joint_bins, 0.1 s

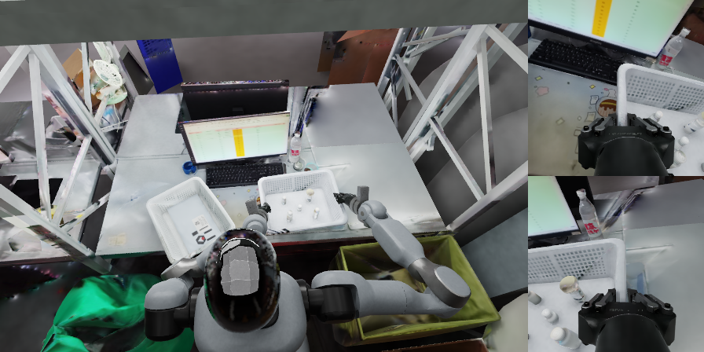R joints -67 12 11 100 88 -26 6, 534 -432 152, 71 16 -68, 6 -98 -17, 21. L joints 41 -77 25 -108 -82 17 -80, 507 -68 150, 71 -15 -68, 8 -95 30, 20. Camera -136 -29 1316, 57 -4 -82, -7 -100 0

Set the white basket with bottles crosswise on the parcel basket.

127 125 130 130 132 128 129 0 127 127 127 127 126 130 125 0
